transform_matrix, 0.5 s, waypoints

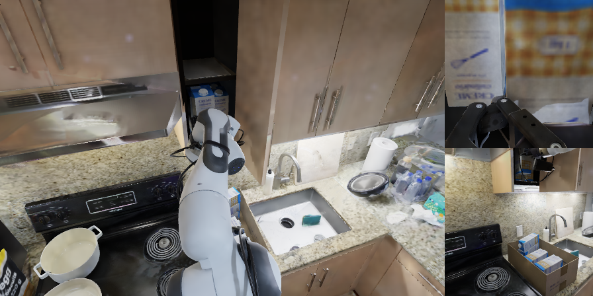R 646 70 743, 99 14 5, -14 99 0, 67. Camera -253 157 1198, 81 -15 -57, -18 -98 -1
matrix: 0.050 -0.143 0.988 0.646 0.003 0.990 0.143 0.070 -0.999 -0.004 0.050 0.743; gripper: 0.067

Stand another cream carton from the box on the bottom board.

matrix: 0.045 -0.125 0.991 0.676 0.007 0.992 0.125 0.071 -0.999 0.001 0.046 0.726; gripper: 0.028
